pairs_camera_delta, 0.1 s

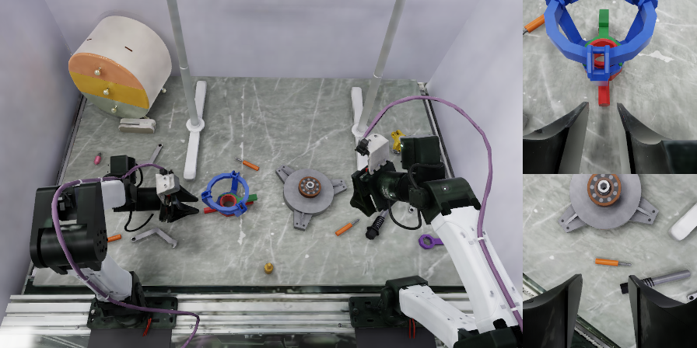R 230 47 871, -48 -7 88, 77 -52 38, 49. L -176 77 987, 93 -1 36, 20 84 -49, 31. Camera 954, 4 -51 -86

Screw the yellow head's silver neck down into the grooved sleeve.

R: position x=+37 y=+2 z=-18 rotation rx=-1.5 ry=+7.1 rz=+8.0 grip=+1 | L: position x=+0 y=+0 z=+0 rotation rx=+0.1 ry=+0.0 rz=+0.0 grip=+1
